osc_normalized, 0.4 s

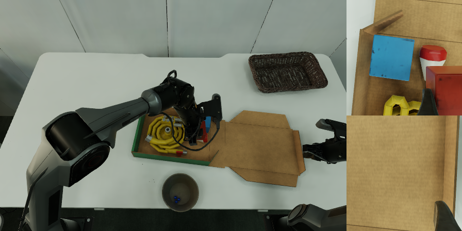R 218 -449 68, 21 16 -96, -14 -97 -19, 24. L 298 -69 120, 1 -31 -95, -100 1 -1, 50. Camera -1 17 750, 49 -1 -87, -2 -100 0

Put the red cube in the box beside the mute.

[0.000, 0.000, 0.000, 0.000, 0.000, 0.000, 0.52, -0.213, -0.051, -0.114, 0.012, 0.001, -0.161, 0.26]
